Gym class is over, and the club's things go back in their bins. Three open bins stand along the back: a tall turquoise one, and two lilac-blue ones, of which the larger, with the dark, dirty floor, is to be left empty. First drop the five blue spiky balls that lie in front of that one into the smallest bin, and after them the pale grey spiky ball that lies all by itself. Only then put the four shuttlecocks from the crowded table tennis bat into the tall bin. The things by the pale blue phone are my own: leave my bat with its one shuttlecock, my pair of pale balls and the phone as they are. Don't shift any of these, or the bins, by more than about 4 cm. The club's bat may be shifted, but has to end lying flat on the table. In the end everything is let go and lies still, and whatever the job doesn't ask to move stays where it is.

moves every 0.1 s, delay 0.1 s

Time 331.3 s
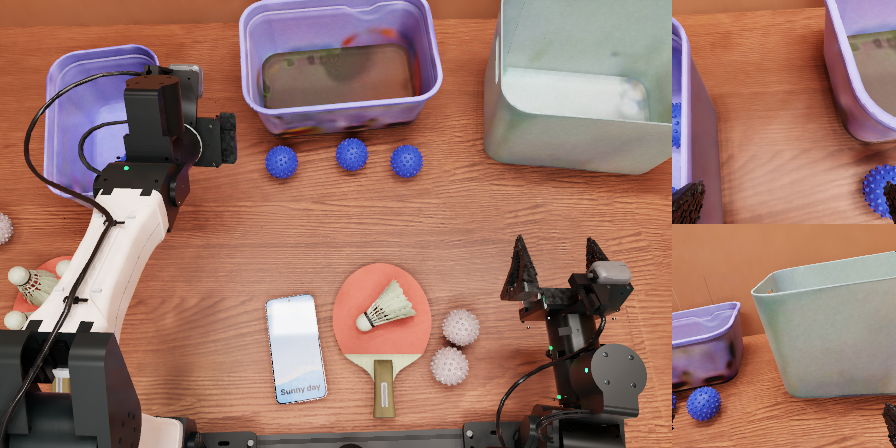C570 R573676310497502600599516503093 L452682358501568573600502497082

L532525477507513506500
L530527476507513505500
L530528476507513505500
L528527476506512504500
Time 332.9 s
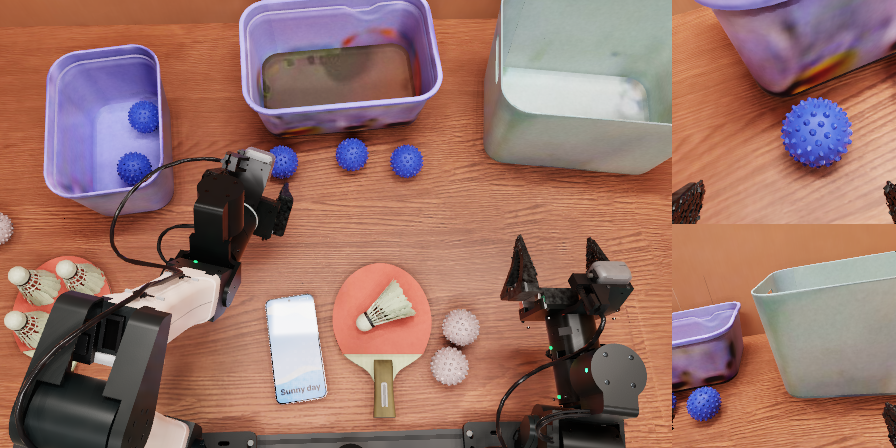C570 R573676310497502600599516503093 L472704346517552583595514472082

L509509488499505501500
L509506489499505501500
L509504490499505501500
L509504490499505501500
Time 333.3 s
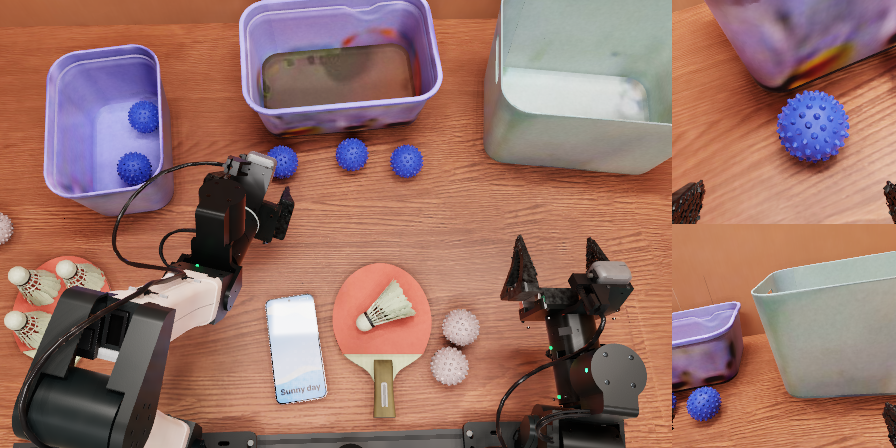C570 R573676310497502600599516503093 L472706345517553583595515472082

L509504491499504501500
L507503492500504500500
L504500496
L503498498
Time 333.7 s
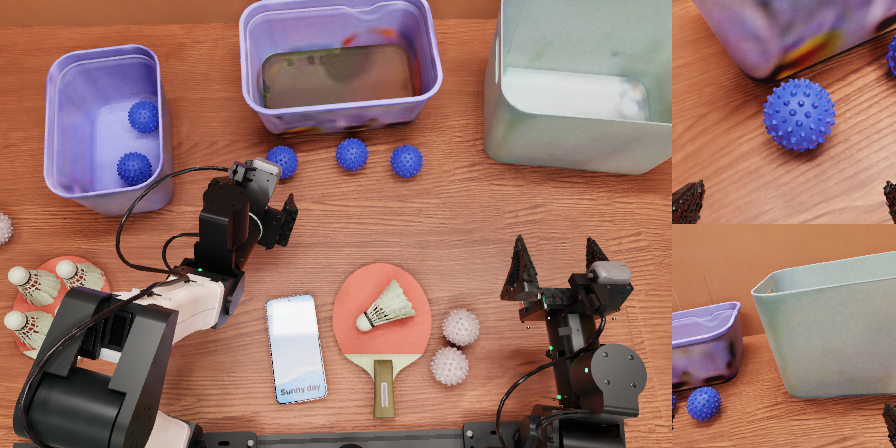C570 R573676310497502600599516503093 L473707344519554582594515469082

L502497500
L501497500
L500497501
L500497501
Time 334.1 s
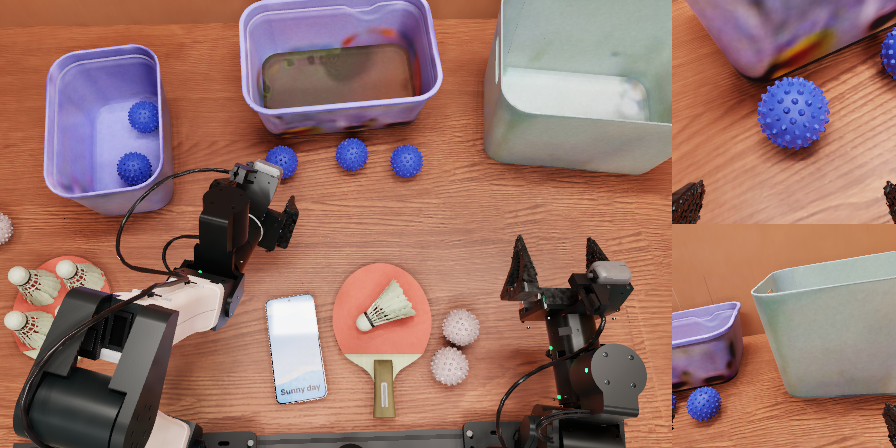C570 R573676310497502600599516503093 L474708343520554582593515467082

L500497501
L500497501
L500498501
hold
hold
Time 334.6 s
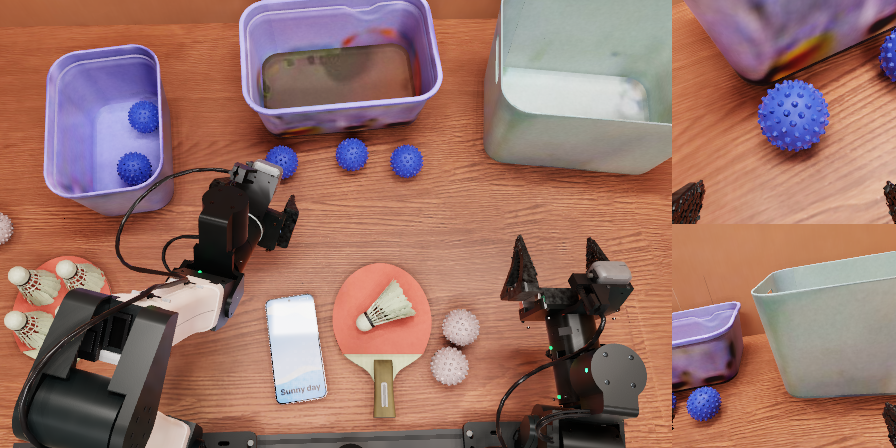C570 R573676310497502600599516503093 L474707343520553582593515467082

hold
L504506512
L507512524
L509520531
L508520530
L507516526
